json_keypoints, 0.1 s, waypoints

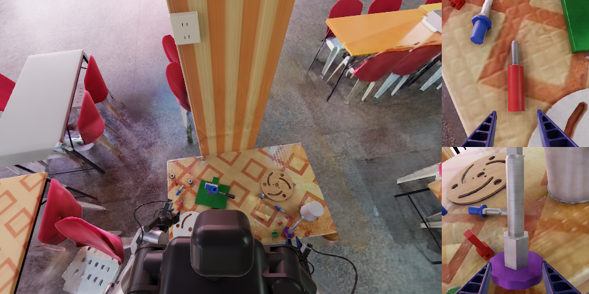R 133 -420 64, 90 -10 -42, -25 -92 -30, 49. L 282 268 50, 61 -24 -76, -30 -95 6, 41. Camera 37 -32 1314, 48 2 -88, 0 -100 -2
{"right": {"points": [25.3, -407.0, 114.7, 142.0, -387.8, 74.7, 124.9, -451.2, 53.7]}, "left": {"points": [209.1, 296.5, 140.9, 272.7, 238.4, 51.9, 291.0, 297.0, 48.0]}}

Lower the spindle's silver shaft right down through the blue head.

{"right": {"points": [39.4, -404.6, 99.0, 158.2, -388.7, 64.1, 140.4, -452.1, 43.1]}, "left": {"points": [194.9, 299.7, 123.0, 268.2, 239.3, 43.4, 286.2, 298.3, 39.2]}}
